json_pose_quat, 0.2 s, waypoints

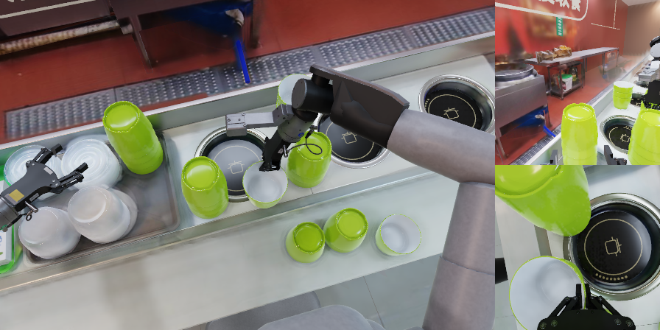R 467 -72 210, -6 37 -93, 95 -25 -17, 3. L 548 336 347, 58 -78 -23, -80 -60 0, 70. Camera 121 76 1047, 39 -12 -91, -30 -96 0
{"right": {"position": [0.467, -0.072, 0.210], "rotation": [0.172, -0.787, -0.586, -0.088], "gripper": 0.003}, "left": {"position": [0.548, 0.336, 0.347], "rotation": [0.278, 0.700, -0.350, 0.556], "gripper": 0.070}}

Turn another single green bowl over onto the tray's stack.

{"right": {"position": [0.469, -0.070, 0.264], "rotation": [0.169, -0.781, -0.589, -0.123], "gripper": 0.000}, "left": {"rotation": [0.281, 0.702, -0.346, 0.555]}}
